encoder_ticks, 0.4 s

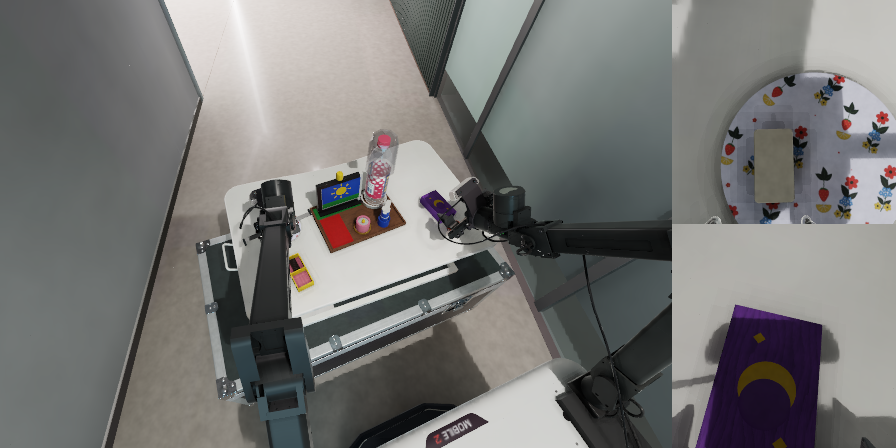R joints 3 105 51 22 -3 -16, 484 -267 61, 83 10 -56, 25 -95 20, 74. L joints -13 139 124 -41 -11 -16, 596 200 59, 55 6 -83, 11 -99 0, 29. Camera 142 209 709, 52 -20 -83, -37 -93 0
2079,3238,2631,2293,2016,1866,74,1898,3627,3461,1579,1922,1870,29

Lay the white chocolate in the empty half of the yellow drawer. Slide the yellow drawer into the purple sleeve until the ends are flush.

2069,3234,2652,2219,2004,1961,74,1898,3627,3461,1579,1922,1870,30
